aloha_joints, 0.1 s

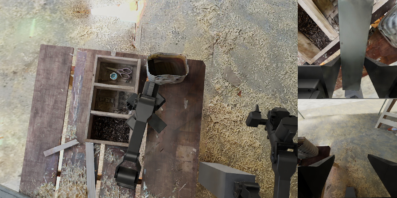R joints 0 69 74 -45 0 1, 351 -262 294, 77 -1 -64, -2 -100 -1, 86. L joints -9 98 83 -76 0 -61, 298 210 141, -2 0 -100, 79 -62 -2, 48. Camera 186 195 1480, 13 1 -99, 10 -100 1
[-0.162, 1.709, 1.445, -1.328, -0.003, -1.068, 0.55, -0.005, 1.210, 1.297, -0.779, 0.002, 0.018, 1.00]

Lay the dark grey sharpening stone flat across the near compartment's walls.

[-0.062, 1.673, 1.404, -1.318, -0.008, -0.834, 0.05, -0.005, 1.210, 1.297, -0.779, 0.002, 0.018, 1.00]
